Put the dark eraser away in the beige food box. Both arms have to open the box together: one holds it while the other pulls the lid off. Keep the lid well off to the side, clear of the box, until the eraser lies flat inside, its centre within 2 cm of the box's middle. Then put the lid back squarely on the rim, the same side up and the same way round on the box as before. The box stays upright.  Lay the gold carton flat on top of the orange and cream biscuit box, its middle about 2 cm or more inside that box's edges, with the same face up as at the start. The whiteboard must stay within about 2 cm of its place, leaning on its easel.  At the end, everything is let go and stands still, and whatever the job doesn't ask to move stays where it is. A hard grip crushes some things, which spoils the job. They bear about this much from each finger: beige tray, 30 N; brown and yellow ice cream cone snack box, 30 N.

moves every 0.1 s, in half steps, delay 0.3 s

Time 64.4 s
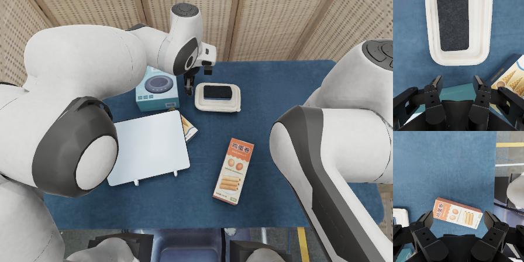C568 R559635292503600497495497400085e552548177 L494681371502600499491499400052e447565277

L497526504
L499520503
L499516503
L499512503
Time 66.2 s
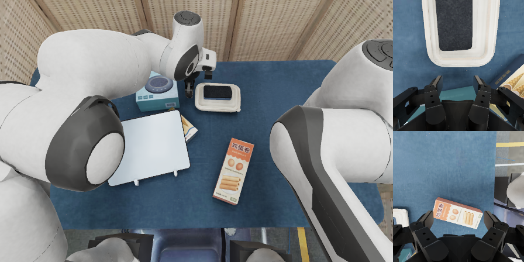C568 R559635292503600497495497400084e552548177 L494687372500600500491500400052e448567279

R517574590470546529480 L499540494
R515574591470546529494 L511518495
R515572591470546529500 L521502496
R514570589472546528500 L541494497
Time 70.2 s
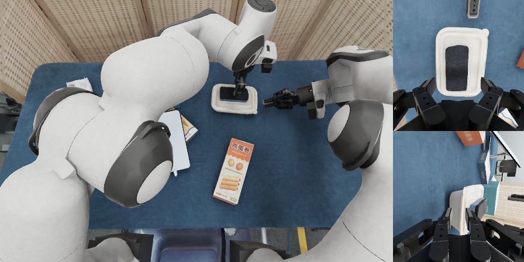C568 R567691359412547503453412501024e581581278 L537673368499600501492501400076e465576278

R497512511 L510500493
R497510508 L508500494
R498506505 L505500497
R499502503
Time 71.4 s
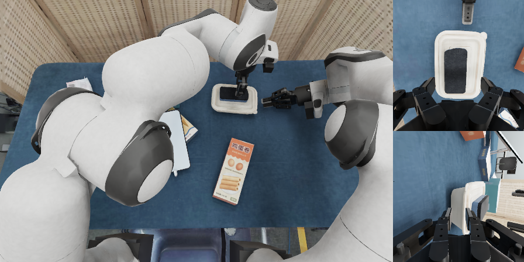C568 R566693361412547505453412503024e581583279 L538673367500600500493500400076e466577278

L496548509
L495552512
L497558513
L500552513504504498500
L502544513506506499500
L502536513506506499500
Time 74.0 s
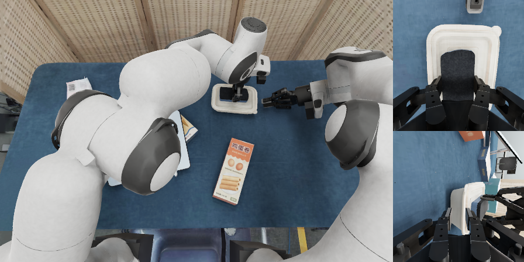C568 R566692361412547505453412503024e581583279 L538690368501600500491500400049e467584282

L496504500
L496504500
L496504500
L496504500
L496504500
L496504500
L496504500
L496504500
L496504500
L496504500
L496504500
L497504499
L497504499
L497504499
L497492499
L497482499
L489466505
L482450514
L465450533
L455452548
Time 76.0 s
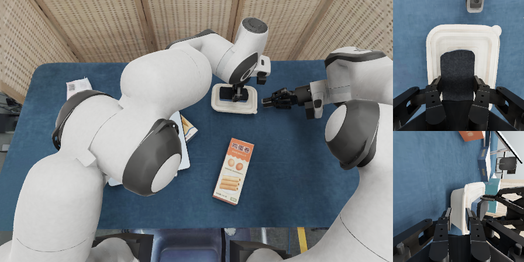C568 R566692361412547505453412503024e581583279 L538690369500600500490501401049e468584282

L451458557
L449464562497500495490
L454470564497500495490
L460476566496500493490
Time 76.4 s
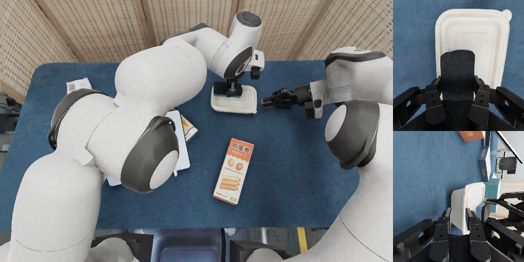C568 R566692361412547505453412503024e581583279 L531687374498600502490501400049e466584283

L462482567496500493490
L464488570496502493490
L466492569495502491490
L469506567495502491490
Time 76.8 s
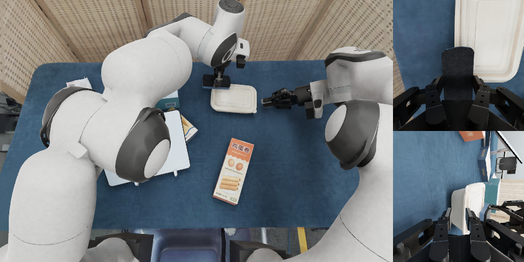C568 R566692361412547505453412503024e581583279 L519686384497600502491502400050e462586286

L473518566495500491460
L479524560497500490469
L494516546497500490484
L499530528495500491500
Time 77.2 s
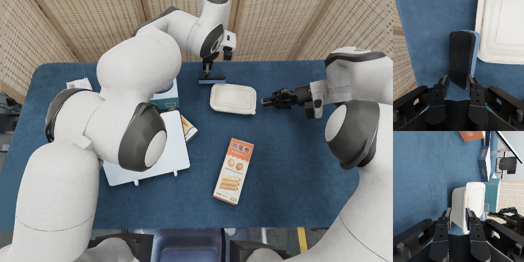C568 R566692361412547505453412503024e581583279 L510687393496600502490501400032e459591290

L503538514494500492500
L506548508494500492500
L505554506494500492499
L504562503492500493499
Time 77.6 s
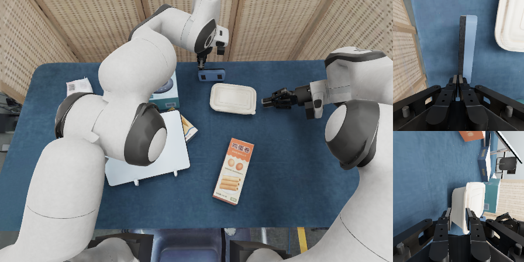C568 R566692361412547505453412503024e581583279 L504690402497600503491503400002e458599294

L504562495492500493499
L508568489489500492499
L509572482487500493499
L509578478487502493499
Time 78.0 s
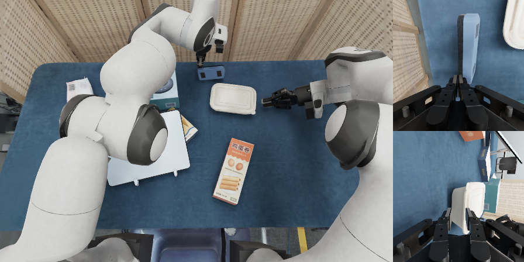C568 R566692361412547505453412503024e581583279 L504690405497600505491505401002e458603295

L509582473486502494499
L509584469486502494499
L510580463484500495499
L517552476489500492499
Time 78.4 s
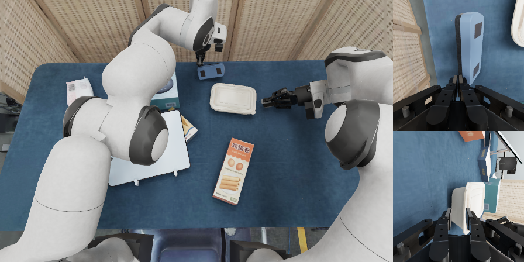C568 R566692361412547505453412503024e581583279 L503691408498600507491507401002e458606296

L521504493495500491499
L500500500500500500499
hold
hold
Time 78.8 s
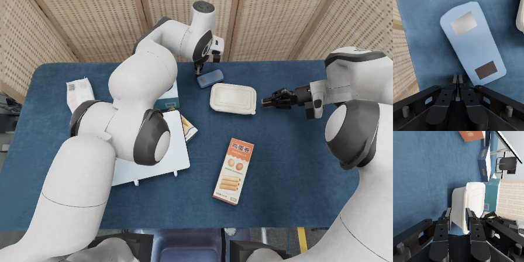C568 R566692361412547505453412503024e581583279 L502703403495600501490500400002e458611296

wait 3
L500488500
L500478500
L500458496
L501436488
L511424481501492493540
L522414473500486487540
L534422469500476478540
L541434466501470470540
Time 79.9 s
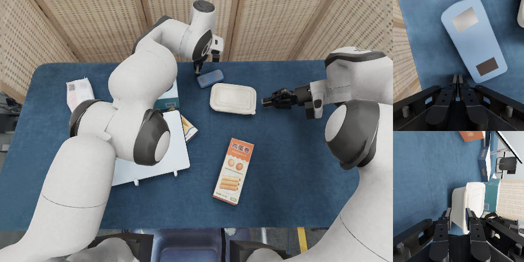C568 R566692361412547505453412503024e581583279 L500702404494600502490501401002e458609296

L544444464500466464540
L548452462499464462529
L549452459498462461516
L551448460500462460500
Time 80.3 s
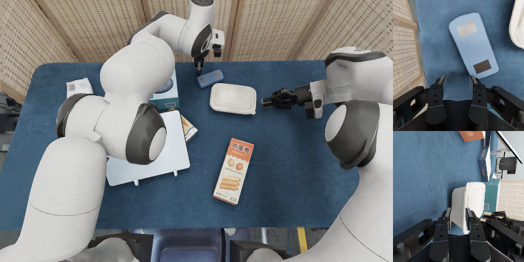C568 R566692361412547505453412503024e581583279 L502695403499600505499505400046e457600295

L550446461499464462500
L546446463499468467500
L541448466499472471500
L535452471497480477500
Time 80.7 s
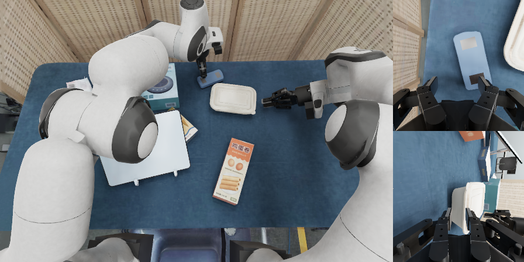C568 R566692361412547505453412503024e581583279 L507693401513599508516506402068e454593293

L533454472497482477500
L535454475499480476500
L537452476499478476500
L535452475499480476500
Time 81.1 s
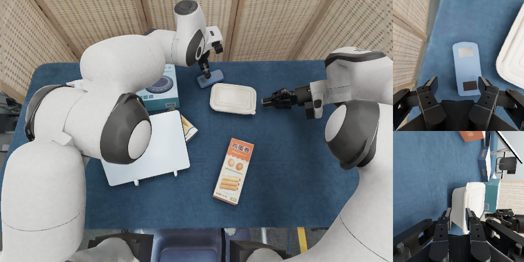C568 R566692361412547505453412503024e581583279 L509691399520597511527505404068e453588291

L531454477499484480500
L526456480498490483500
L522460482497492486500
L521460485496494488500
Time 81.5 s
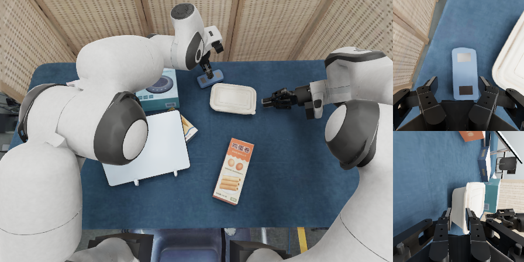C568 R566692361412547505453412503024e581583279 L512690398526596514535504406068e452585290

L522460486496494488500
L522460486496494488500
L519466488497496490500
L511476490499498494500
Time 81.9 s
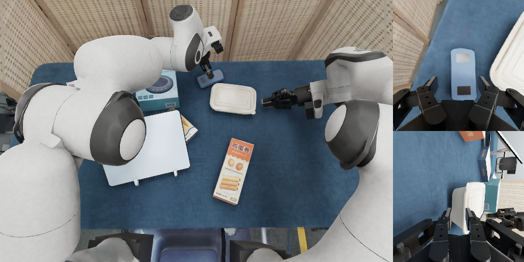C568 R566692361412547505453412503024e581583279 L512689397527595514537504407068e451584290

L503490492
hold
L500506500
L502506504
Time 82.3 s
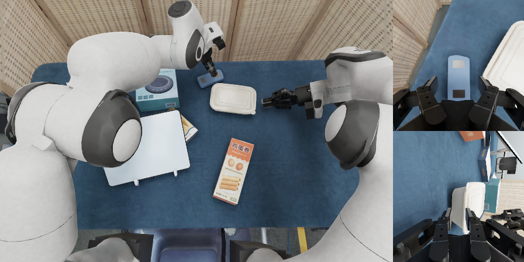C568 R566692361412547505453412503024e581583279 L515684396531594514539501408068e450581289

L503504505
L504502507
L503502505
L503502505
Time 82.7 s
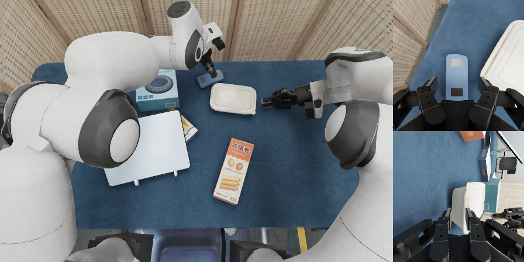C568 R566692361412547505453412503024e581583279 L514684395531594514539500408068e450580288

L503504505
L503504505
L503504505
L486510498
L466516491
L449522484
L435526475
L449516475
L468502476
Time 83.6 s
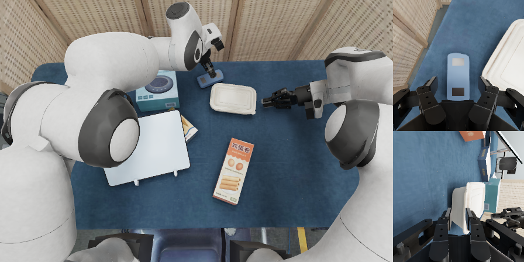C568 R566692361412547505453412503024e581583279 L513686395531594515540501408068e449581288

L493510481
L509522486
L512526489
L512536496
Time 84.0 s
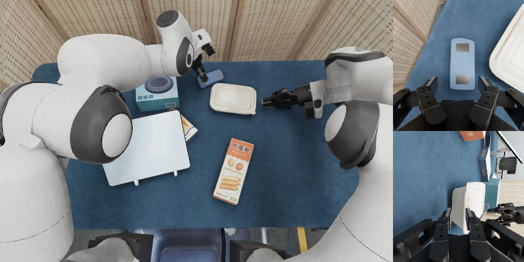C568 R566692361412547505453412503024e581583279 L506691394531594515540501408068e446580289

L511540503
L511542508
L513540511
L512534514
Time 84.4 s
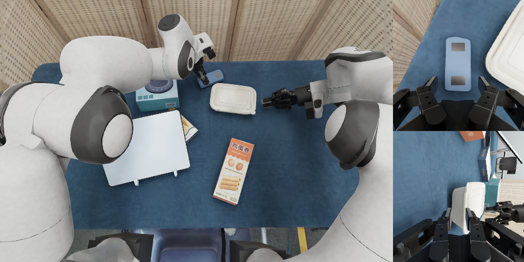C568 R566692361412547505453412503024e581583279 L507692392532594514539500408068e447581289

L511530517
L512526519
L510526520
L510524520
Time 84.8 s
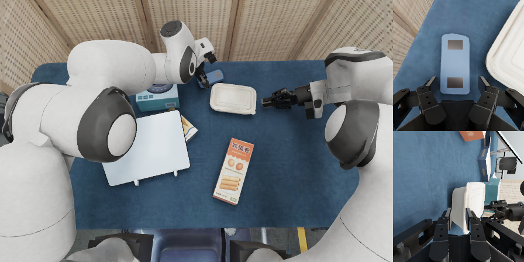C568 R566692361412547505453412503024e581583279 L508698391532594514539500408068e448583290

L507520519
L506516517
L504512516
L504510516
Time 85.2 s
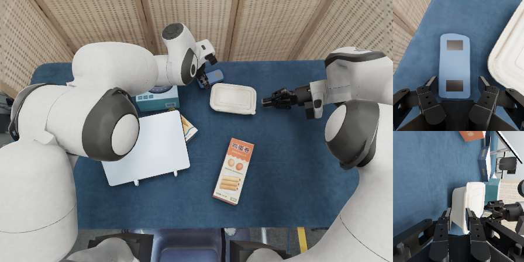C568 R566692361412547505453412503024e581583279 L509700392532594514539500408068e448585291

L501508515502502504460
L501508511499502503460
L498506505499502503460
L497502499498502501460
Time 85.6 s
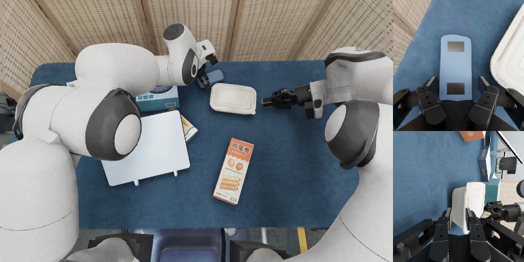C568 R566692361412547505453412503024e581583279 L510701393532594514539500408068e449587292

L494502492496502502460
L495502489496502502460
L495500491496500502460
L495500491
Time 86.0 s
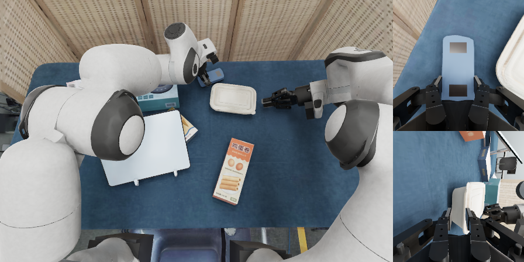C568 R566692361412547505453412503024e581583279 L511701395532594515539502408048e450588292

L495500491
L495498491
L495498491
L495498491
L495498491
L496498493
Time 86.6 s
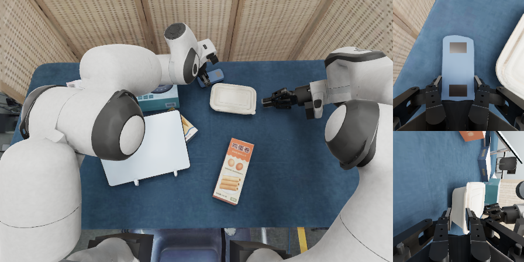C568 R566692361412547505453412503024e581583279 L511702395532594515539501408049e450588292

L496498493
L495498494
L495500494
L495500496
L497500495
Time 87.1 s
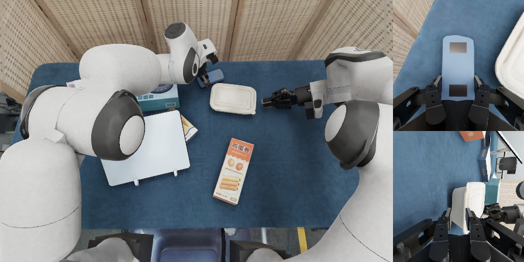C568 R566692361412547505453412503024e581583279 L510702394532594514538501408049e450588292

L497500495
L497500495
L496500497
hold
hold
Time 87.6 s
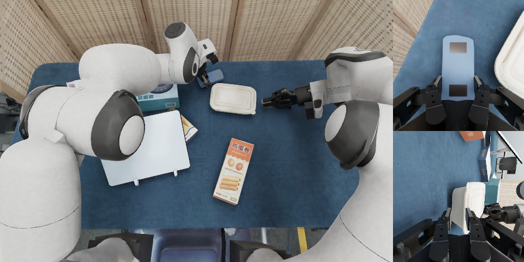C568 R566692361412547505453412503024e581583279 L510701394531594514539500408049e450588292

hold
hold
hold
L501488502
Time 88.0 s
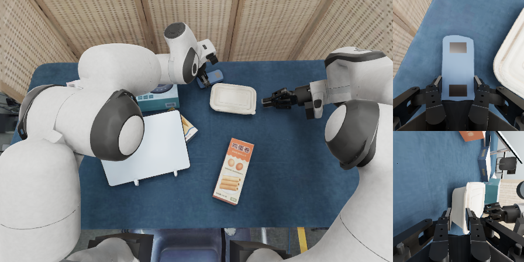C568 R566692361412547505453412503024e581583279 L510701393531594513539500408049e450587292

L501476502
L501448502
L502424504
L502404499
L502394495
L503406467
L504422442
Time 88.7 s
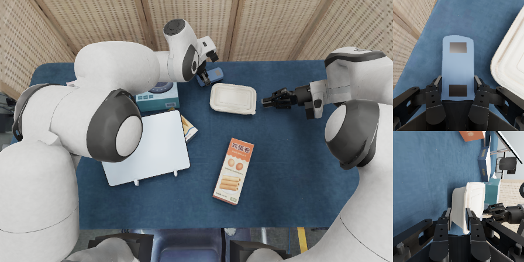C568 R566692361412547505453412503024e581583279 L510696394531594514539501408049e449584291

L505450439
L509470421
L514480414
L520486407
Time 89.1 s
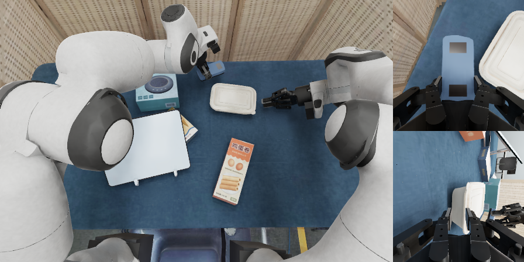C568 R566692361412547505453412503024e581583279 L509684390530594514539501408049e448576285

L521486401
L520484400502500495490
L519480401504498494490
L518478403504498494490
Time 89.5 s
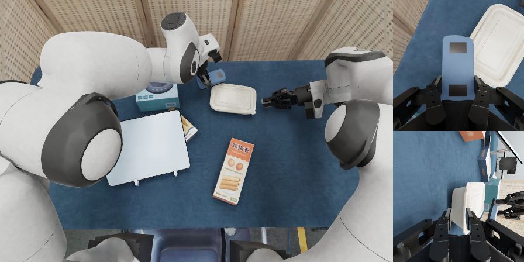C568 R566692361412547505453412503024e581583279 L510683378529595513538501408049e447568279

L517478401504498494490
L516478404
L519478405
L519478405
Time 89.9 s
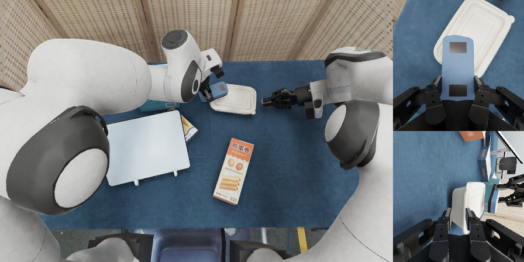C568 R566692361412547505453412503024e581583279 L511683363530595512538500408049e447561272

L520478409
L520484409
L519488409
L519490418
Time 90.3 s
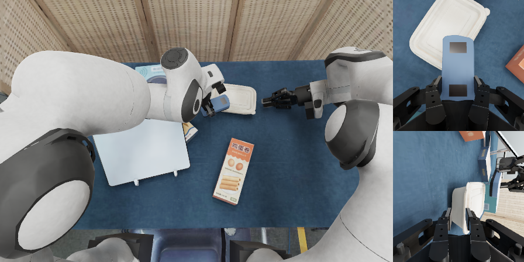C568 R566692361412547505453412503024e581583279 L512682348530595512538500408049e446555264

L517512442
L517532464
L518548486
L519554502
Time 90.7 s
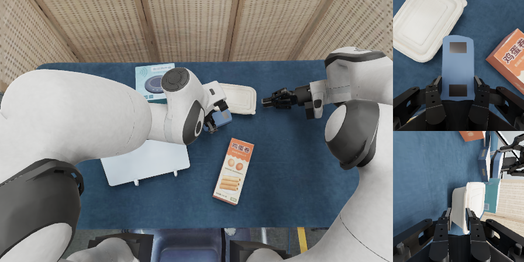C568 R566692361412547505453412503024e581583279 L513683334530595512539500408049e446551258

L524554512
L529548517502502495490
L531540520504502494490
L532532522504502494490
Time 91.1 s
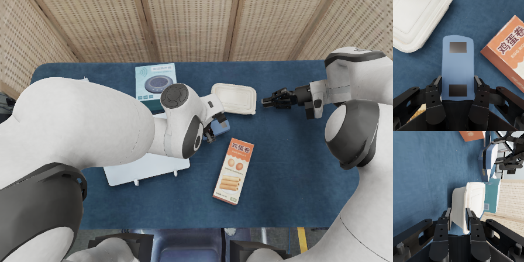C568 R566692361412547505453412503024e581583279 L511690328529595513540501408049e447552259

L533524526504502494490
L535518525504504494490
L536516526504504494490
L534518527504504494490
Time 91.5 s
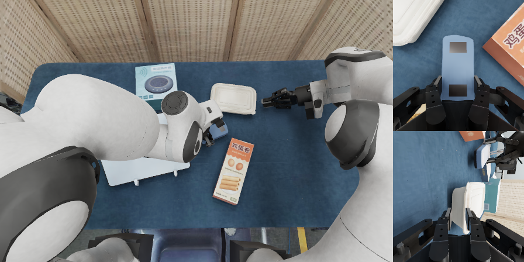C568 R566692361412547505453412503024e581583279 L511695327529595513540500408049e448554263

L534520527504502494490
L534516527504502494490
L532512526504502494490
L532508526504502494490
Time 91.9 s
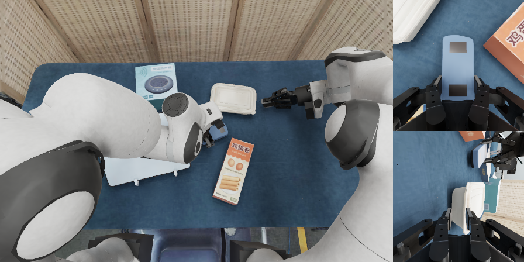C568 R566692361412547505453412503024e581583279 L511698327529595512540500408049e449556265

L532504526505502493490
L532502526506502495490
L532502526504504494518
L529502521502502495518
